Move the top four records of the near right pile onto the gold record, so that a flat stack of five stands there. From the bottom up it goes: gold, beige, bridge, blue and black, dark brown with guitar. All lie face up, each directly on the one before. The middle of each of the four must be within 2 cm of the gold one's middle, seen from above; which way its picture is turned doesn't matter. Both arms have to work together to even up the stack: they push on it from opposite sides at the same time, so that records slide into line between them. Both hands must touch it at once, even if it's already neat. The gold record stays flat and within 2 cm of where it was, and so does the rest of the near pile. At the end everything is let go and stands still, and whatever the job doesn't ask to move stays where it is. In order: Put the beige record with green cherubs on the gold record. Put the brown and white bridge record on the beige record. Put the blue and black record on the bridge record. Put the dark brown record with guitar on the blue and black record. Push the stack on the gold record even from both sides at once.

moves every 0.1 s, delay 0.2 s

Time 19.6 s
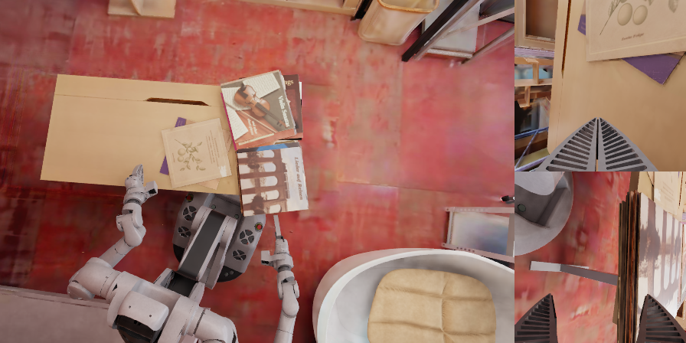C583 R516870227492566574492425566119e492785093 L352851300483564575514577438000e313805182

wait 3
R499500515
R498499530
R501495530
R502494528
R501497526
R502496525
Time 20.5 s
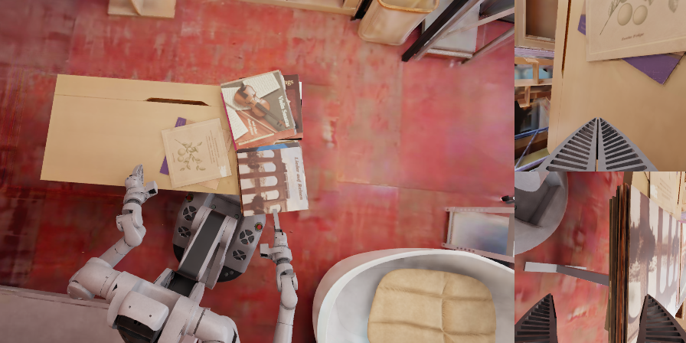C583 R514871237492567574493425566119e495789097 L352851300483564575514577438000e313805182

R503497520
R503498513
R504503506
R503508502
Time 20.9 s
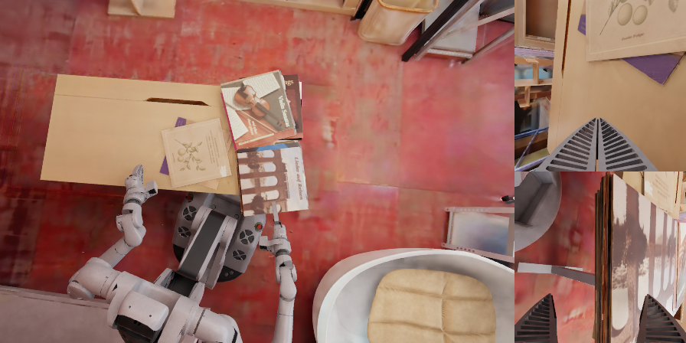C583 R514870245492566575492425566119e498792102 L352851300483564575514577438000e313805182

R503507501
R503503501
R502503501
R502505500
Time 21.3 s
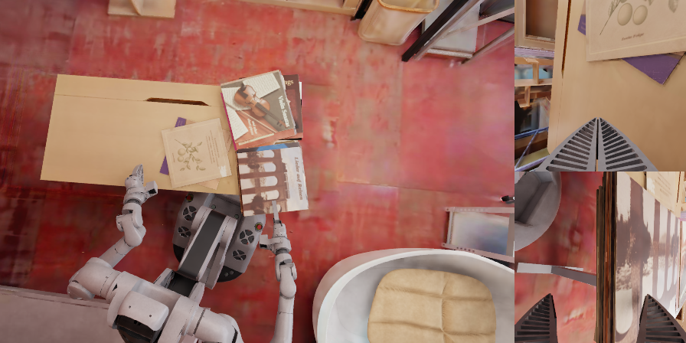C583 R514873245492566575493425566119e498793103 L352851300483564575514577438000e313805182

R503505500
R503504499
R502504499
R502504499
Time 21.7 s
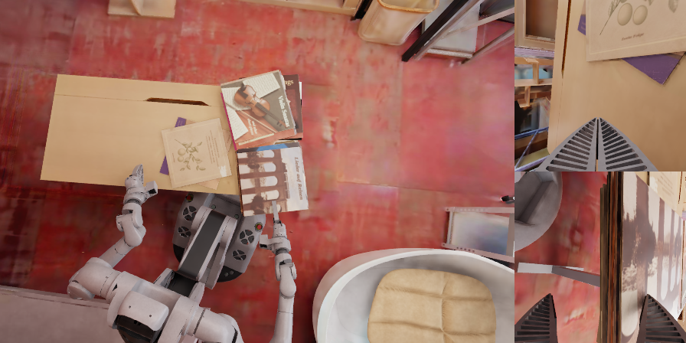C583 R514874245492566575493425566119e498793103 L352851300483564575514577438000e313805182

R501503499
R501502499
R501502499
R501502499
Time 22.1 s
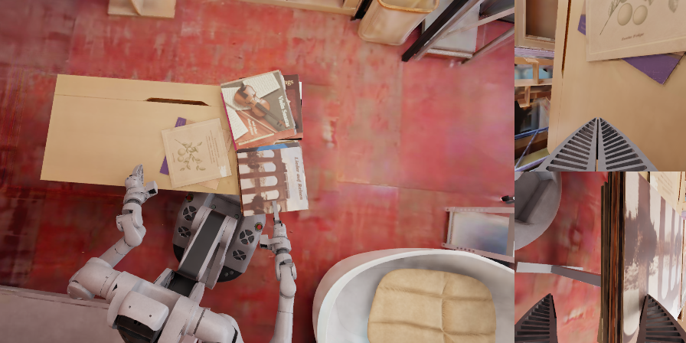C583 R515875245492566575493425565119e498793103 L352851300483564575514577438000e313805182

R501502499
R501502498
R501502498
R501502499
R501504495
R502506491
R502505485
R503505480
R503504478
R502503477
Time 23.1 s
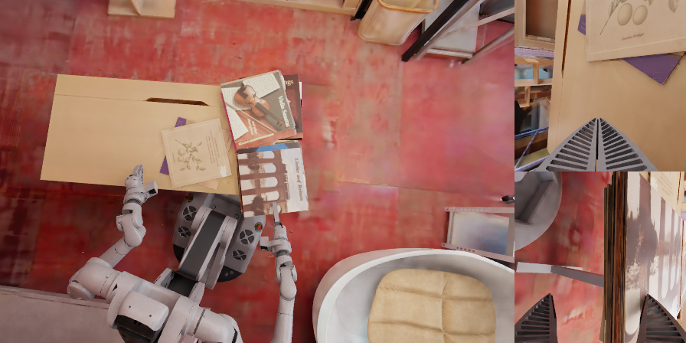C583 R515875241492565576493424565119e497792101 L352851300483564575514577438000e313805182

R501504477
R501504478
R501504478
R501504478
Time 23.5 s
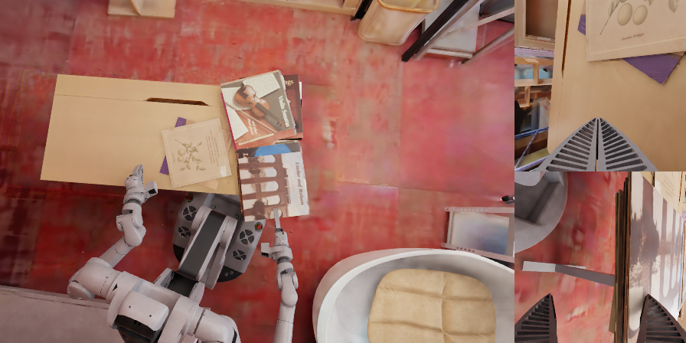C583 R516875234492565575493424565119e495788096 L352851300483564575514577438000e313805182

R501505485
R501490491
R501474494
R498480498
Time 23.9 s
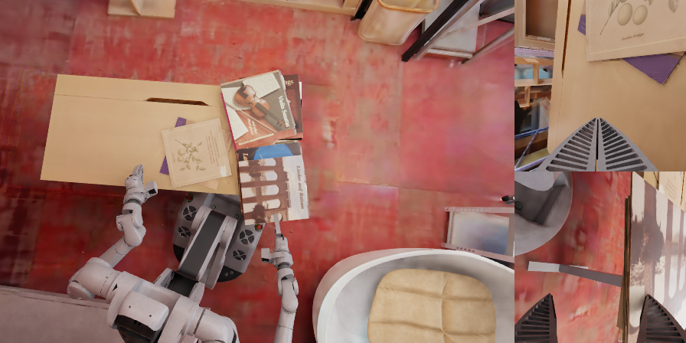C583 R517874228492566574492425566119e493786093 L352851300483564575514577438000e313805182

R497496498
R499499500
R500499501
R500500500
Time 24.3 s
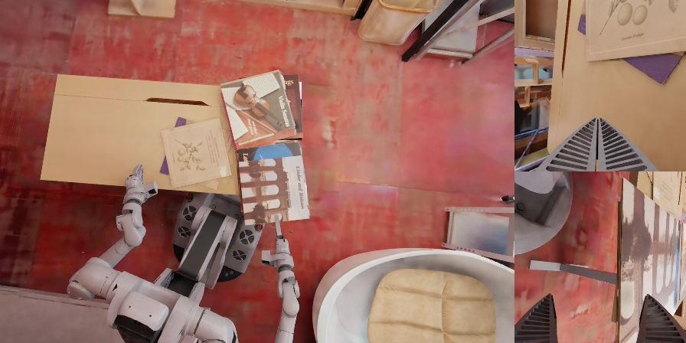C583 R517870227492566574493425566119e492784092 L352851300483564575514577438000e313805182

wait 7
R500499507508500501488
R499498514516501502488
R501498514519501502472
R502495514519501502476
R503493512519501502467
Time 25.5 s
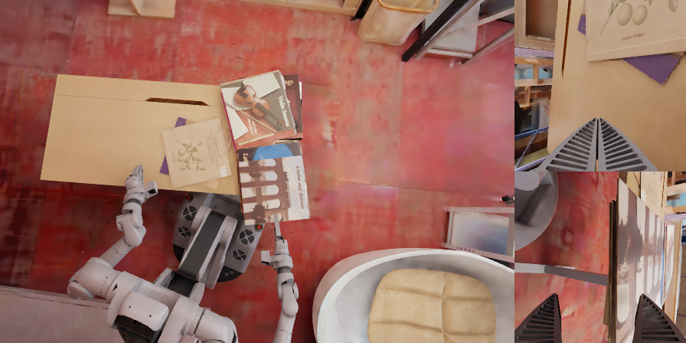C583 R515869232491551586494414550092e489788093 L352851300483564575514577438000e313805182

R503490512520501502478
R504489510519501502468
R504488509519501502478
R504487507520501501468
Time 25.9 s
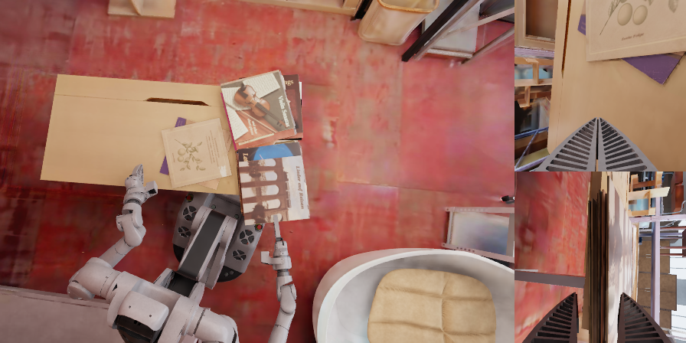C583 R515866235490525596497403524044e485796098 L352851300483564575514577438000e313805182

R505487506520501501478
R506491505511501501480
R506494505503501500490
R503487502
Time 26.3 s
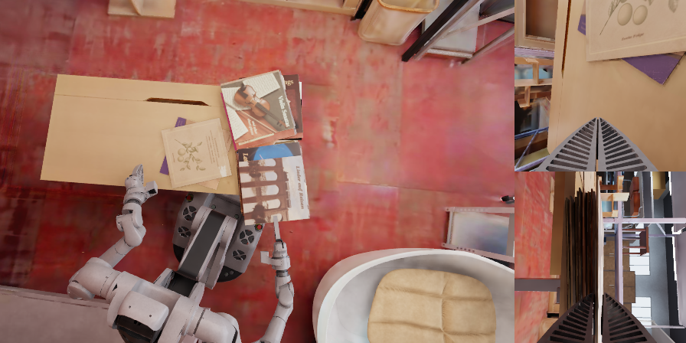C583 R515863237490501600499400501004e484803105 L352851300483564575514577438000e313805182

R503480502
R503470501
R501463500
R500476499
